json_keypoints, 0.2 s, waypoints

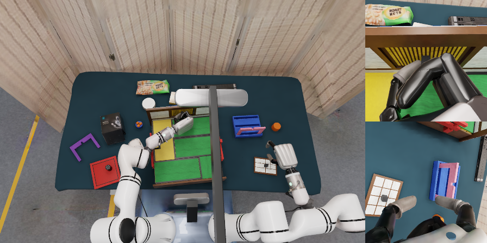R 314 -376 182, 47 27 -84, 84 15 52, 29, tips 14 94 121, 4 122 150, -8 77 94, -25 82 77, -43 75 77. L 536 17 136, 74 6 -67, 7 -100 -1, 13, tips 17 97 112, 44 110 139, 34 76 79, 51 74 70, 61 80 51. Camera 15 45 1238, 40 -2 -92, -3 -100 1
{"right": {"points": [256.8, -408.3, 282.6, 293.1, -380.1, 169.1, 334.4, -372.7, 194.8], "thumb": [13.8, 93.7, 121.3], "index": [4.4, 121.8, 150.5], "middle": [-8.0, 77.4, 94.1], "ring": [-24.7, 81.6, 77.5], "little": [-43.2, 75.5, 77.1]}, "left": {"points": [447.8, 9.8, 217.0, 537.6, 0.0, 136.2, 535.2, 33.2, 136.4], "thumb": [16.6, 96.8, 111.9], "index": [43.6, 110.4, 138.8], "middle": [34.3, 75.6, 78.8], "ring": [51.0, 74.4, 69.8], "little": [60.8, 80.4, 51.0]}}

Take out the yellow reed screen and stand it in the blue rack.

{"right": {"points": [256.8, -408.3, 282.6, 294.1, -379.9, 169.7, 333.4, -372.8, 194.2], "thumb": [13.8, 93.4, 121.8], "index": [4.4, 122.4, 150.6]}, "left": {"points": [449.4, 9.4, 225.3, 537.4, 5.6, 143.2, 536.0, 25.6, 143.2]}}
